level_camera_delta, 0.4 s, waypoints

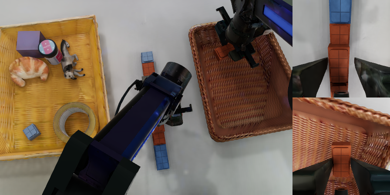R 217 732 327, 0 100 0, -40 0 92, 31. L 25 768 140, -1 100 -2, -99 -1 -15, 46. Camera 802, 0 97 26, 100 0 0

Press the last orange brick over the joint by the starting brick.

R470470460500475500469 L495465500502500499501
